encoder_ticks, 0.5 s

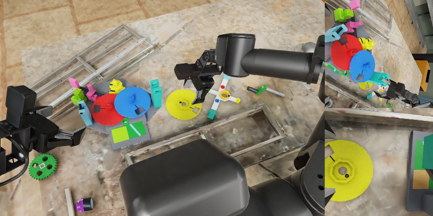R joints -94 -60 109 -101 -32 29 52, 469 -247 99, 4 32 -95, 100 -1 4, 76. L joints 18 90 37 -141 100 45 -1, 376 160 327, 50 -65 -57, -79 -61 0, 107. Camera 12 44 877, 48 -18 -86, -35 -94 0
974,1367,3283,898,1680,2382,2642,76,2258,3068,2473,447,3185,2556,2032,107

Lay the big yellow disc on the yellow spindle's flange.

1031,1403,3259,966,1661,2382,2610,77,2258,3068,2473,447,3185,2556,2032,107
